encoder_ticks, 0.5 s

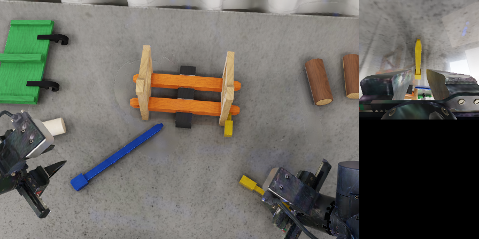R joints 0 125 34 28 -37 -52, 322 -156 21, 37 58 -73, -86 51 -3, 27. L joints 10 104 41 0 37 52, 358 208 125, 47 -54 -69, 76 64 2, 30. Camera 163 2 834, 35 1 -94, 2 -100 0
2045,3473,2436,2371,1621,1462,27,2165,3235,2516,2051,2469,2634,30

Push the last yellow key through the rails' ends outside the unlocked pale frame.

2052,3488,2439,2393,1630,1474,28,2165,3235,2516,2051,2469,2634,30
